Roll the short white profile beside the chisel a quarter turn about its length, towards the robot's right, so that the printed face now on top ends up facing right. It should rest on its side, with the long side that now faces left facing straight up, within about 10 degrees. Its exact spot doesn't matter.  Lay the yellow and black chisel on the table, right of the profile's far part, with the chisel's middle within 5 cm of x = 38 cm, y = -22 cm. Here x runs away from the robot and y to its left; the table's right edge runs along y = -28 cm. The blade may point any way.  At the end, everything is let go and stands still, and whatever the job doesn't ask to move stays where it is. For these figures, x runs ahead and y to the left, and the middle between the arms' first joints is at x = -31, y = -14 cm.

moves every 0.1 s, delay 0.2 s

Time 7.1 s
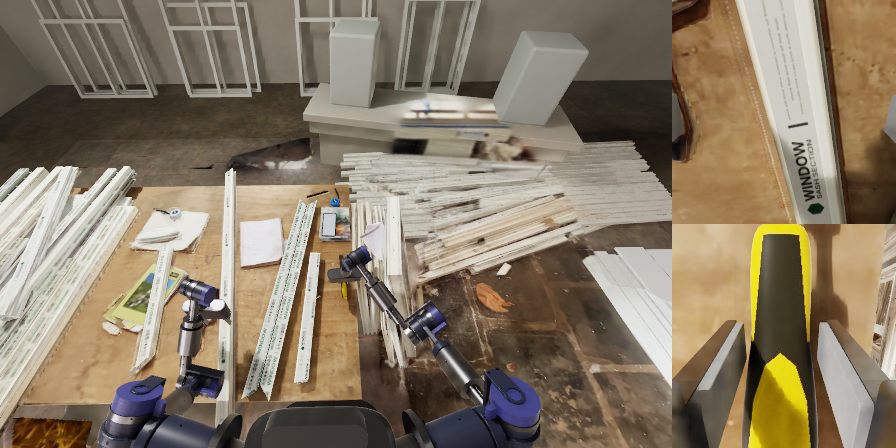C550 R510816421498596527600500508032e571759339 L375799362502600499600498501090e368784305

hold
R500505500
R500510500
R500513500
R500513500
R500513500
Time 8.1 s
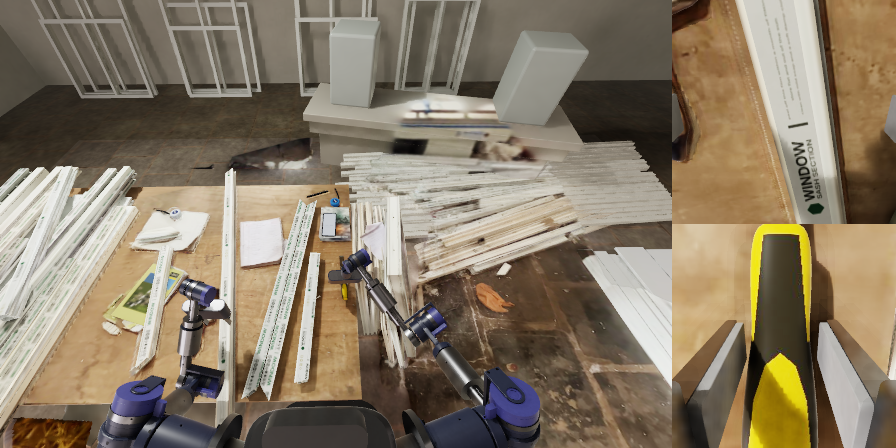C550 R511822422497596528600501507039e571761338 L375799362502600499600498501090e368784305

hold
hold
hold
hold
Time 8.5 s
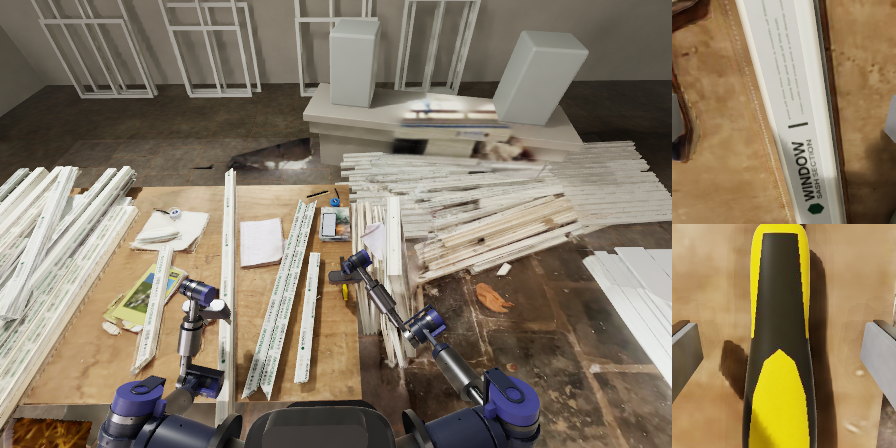C550 R511823422498596528600501507070e570761337 L375799362502600499600498501090e368784305

R500494499
R500488498
R500486498
R500486499
R500486499
R500491499
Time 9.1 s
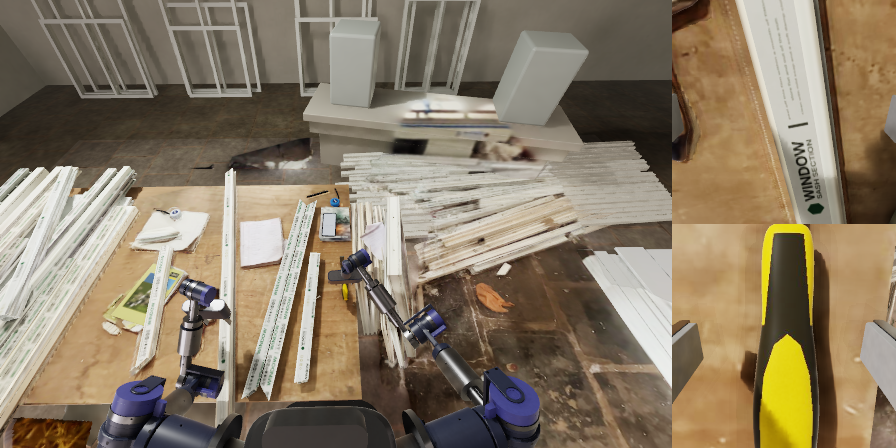C550 R510818421497596528600501508070e570761337 L375799362502600499600498501090e368784305

R500492498e494501497
R499489497e493501496
R498487495
R498487495
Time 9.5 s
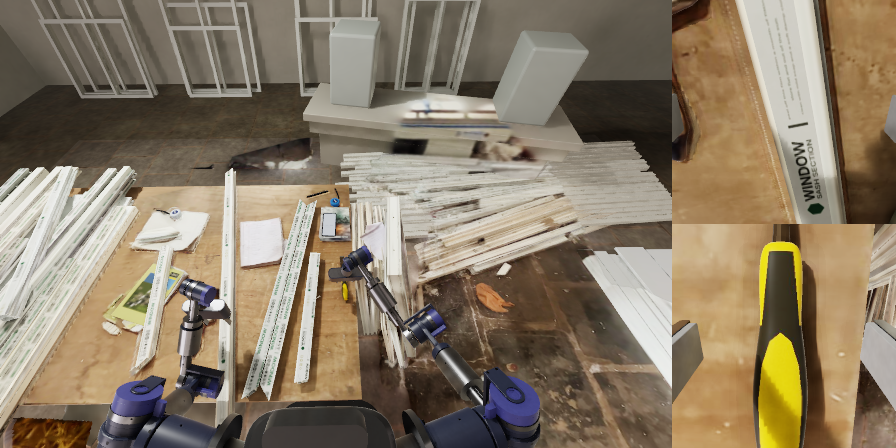C550 R510813421497596528600501507070e570760337 L375799362502600499600498501090e368784305

R499486496
R499489497
R499494499
hold
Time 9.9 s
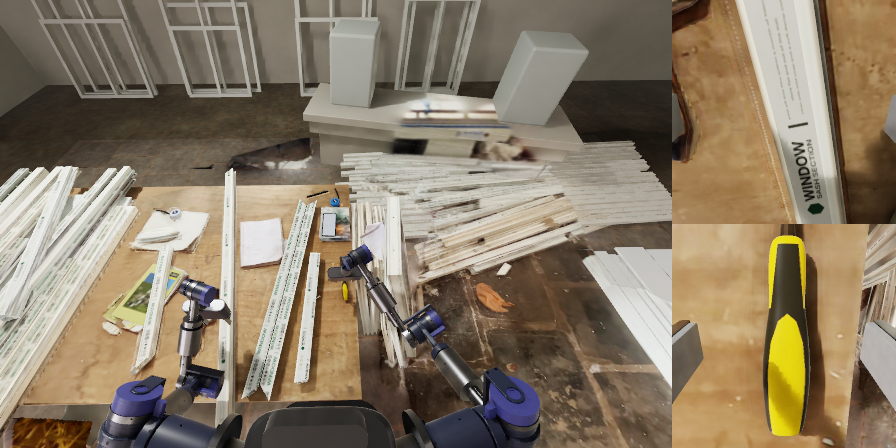C550 R510809419497596528600501507070e569760337 L375799362502600499600498501090e368784305

hold
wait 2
R490502492e494501497
R464505473501503499500e477502487
R434506450503505498500e458502475
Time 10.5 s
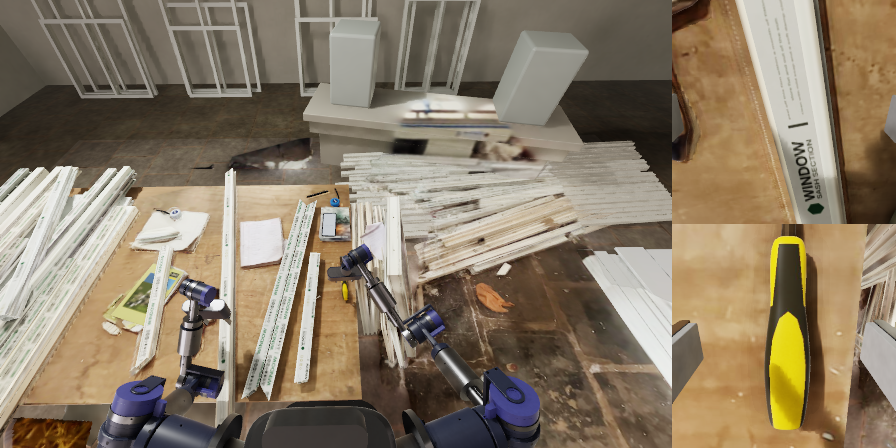C550 R509808418497596528600501506070e565760334 L375799362502600499600498501090e368784305

R416503432504505499500e448501465
R416497426506504500500e448500461
R430493434506503501500e457498463
R455493456504502501500e473498475
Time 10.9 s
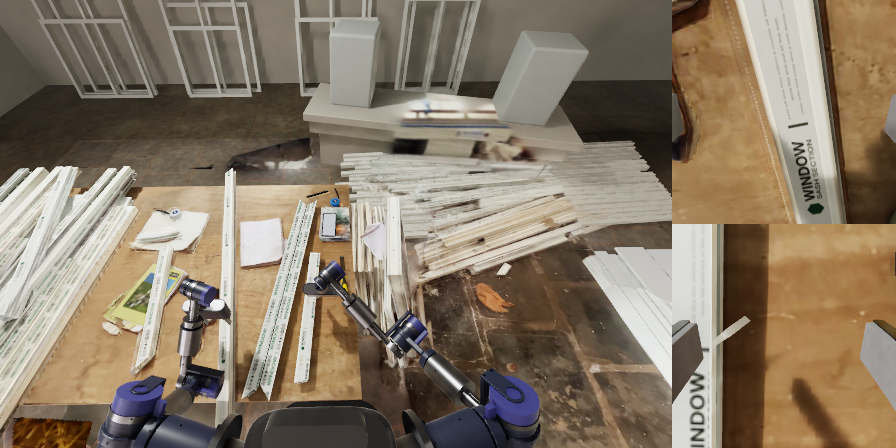C550 R478808392501594534600500497070e551760325 L375799362502600499600498501090e368784305

R482496482e489499490
R497499497
hold
hold
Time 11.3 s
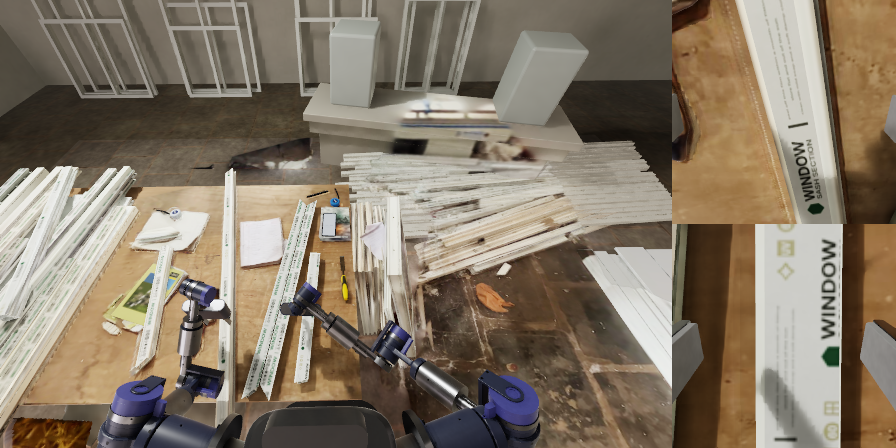C550 R466806380500593538600502496070e541760317 L375799362502600499600498501090e368784305

hold
R502505500
R504509500
R505510499
R505510499
R504511500e510504506
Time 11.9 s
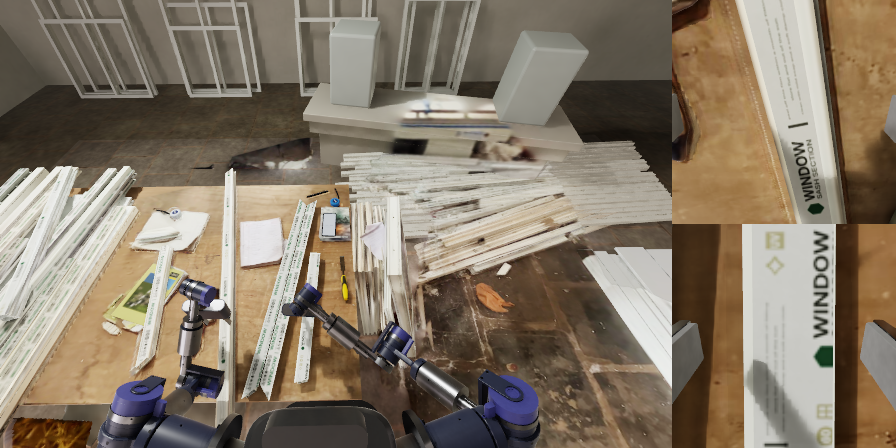C550 R468809380501593537600501496070e542761316 L375799362502600499600498501090e368784305

R503512500e510503507
R503511501
R501511500
R500511500
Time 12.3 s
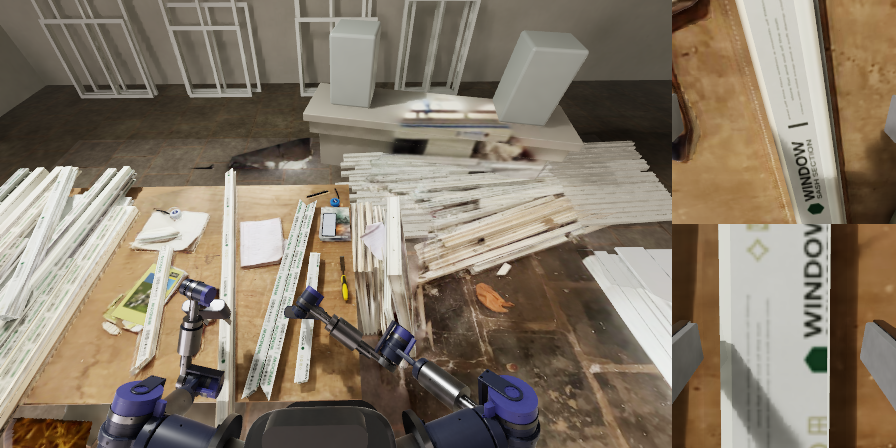C550 R469814380501593537600501496070e545763317 L375799362502600499600498501090e368784305

R500511500
R500507500500501500473
R500502500500501500473e504500505
R500500499500500500489e504499505
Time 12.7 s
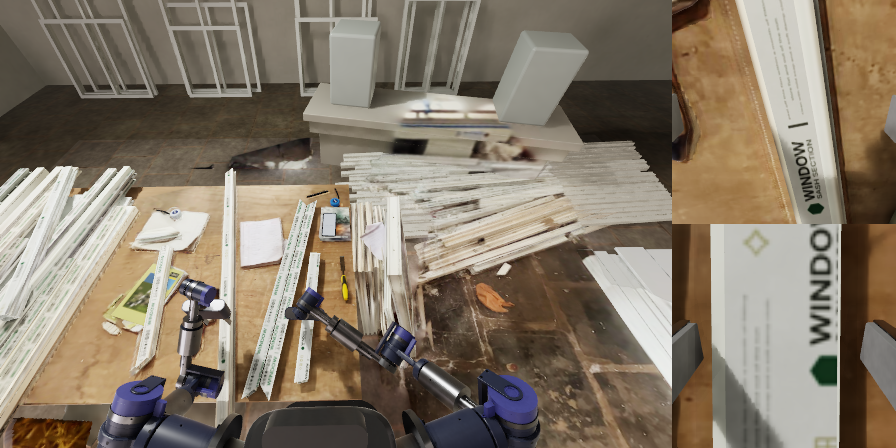C550 R469818380501593537600501495055e546763317 L375799362502600499600498501090e368784305

R500501500500500500492
R500500500500500500492
R500500500500500500492
R501499500501500505490
